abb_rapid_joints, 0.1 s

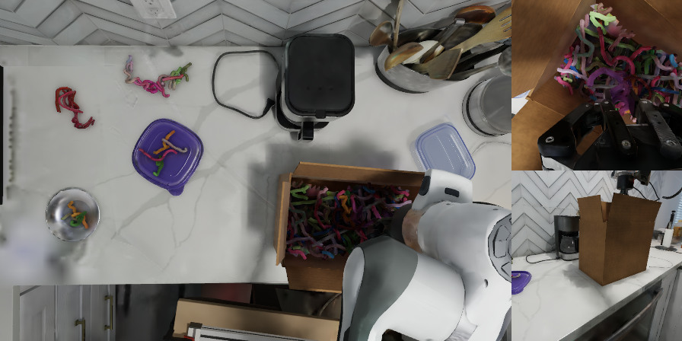R joints -2 -7 -12 -104 0 97 -51, 509 -125 267, -1 0 -100, -60 80 0, 25. Camera 542 154 967, 3 -2 -100, 15 -99 3
MoveAbsJ [-2.0,-6.9,-11.7,-104.4,-0.3,97.5,-50.7], vmax, fine, tool0;
g_MoveTo 25.4;

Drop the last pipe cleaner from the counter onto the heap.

MoveAbsJ [-2.5,-7.3,-12.5,-107.5,-0.2,100.9,-54.2], vmax, fine, tool0;
g_MoveTo 0.1;
